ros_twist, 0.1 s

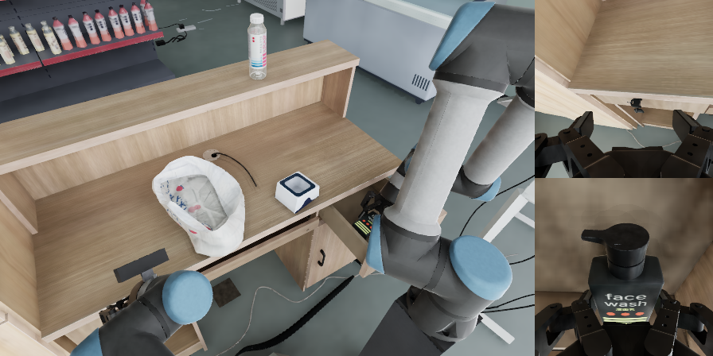R 310 -427 -85, -4 57 -82, -100 -7 0, 59. L 339 285 100, 57 37 -73, 22 -93 -30, 85. Camera -66 184 777, 60 -35 -71, -51 -86 0

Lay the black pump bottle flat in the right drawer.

right_twist: {linear: {x: -0.001, y: 0.000, z: -0.012}, angular: {x: 0.00, y: 0.00, z: 0.00}}
right_gripper: {position: 0.019}
left_twist: {linear: {x: 0.000, y: 0.000, z: 0.000}, angular: {x: 0.00, y: 0.00, z: 0.00}}
left_gripper: {position: 0.085}
